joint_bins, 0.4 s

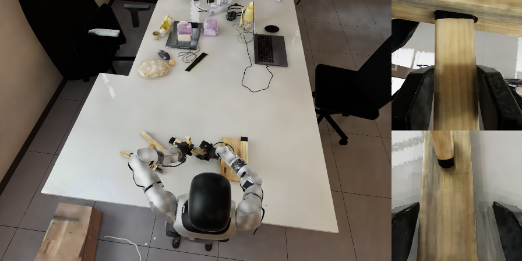R joints -51 -20 55 32 34 28 31, 353 39 16, 28 69 -67, 92 -38 0, 52. L joints -83 55 -124 -6 62 18 -13, 368 90 61, 69 -38 -62, 36 92 -17, 26. Camera -146 40 1057, 52 3 -86, 9 -100 3

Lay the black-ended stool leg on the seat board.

128 128 128 128 128 128 128 171 128 128 128 128 128 128 128 0
